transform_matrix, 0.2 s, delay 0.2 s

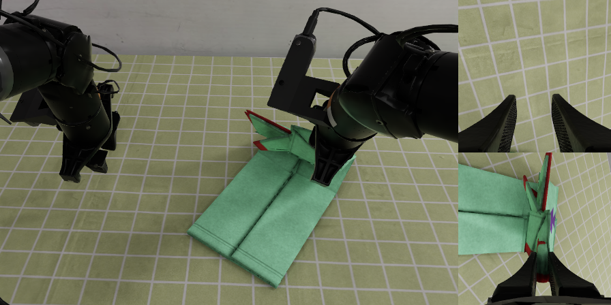R 390 -107 157, 57 -3 -82, 75 -40 53, 12. L 411 213 101, 26 3 -97, 95 -18 25, 32. Camera 21 30 514, 69 -1 -72, -1 -100 1
right matrix: 0.346 0.745 0.570 0.390 0.916 -0.400 -0.032 -0.107 0.204 0.533 -0.821 0.157; gripper: 0.012
left matrix: 0.163 0.953 0.257 0.411 0.984 -0.177 0.031 0.213 0.075 0.248 -0.966 0.101; gripper: 0.032

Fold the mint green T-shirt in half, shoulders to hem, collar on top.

right matrix: 0.307 0.654 0.691 0.333 0.934 -0.348 -0.086 -0.064 0.184 0.672 -0.718 0.134; gripper: 0.000
left matrix: 0.163 0.953 0.256 0.411 0.984 -0.177 0.032 0.213 0.076 0.246 -0.966 0.101; gripper: 0.033
